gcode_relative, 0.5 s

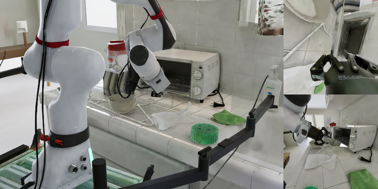R 538 -33 106, 80 17 -58, 57 14 81, 50. Camera -646 -658 529, 81 50 -32, 52 -85 -1

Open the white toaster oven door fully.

G91 G1 X-0.6 Y-0.1 Z-27.5 A-0.6 B3.7 C-0.9 S49.7
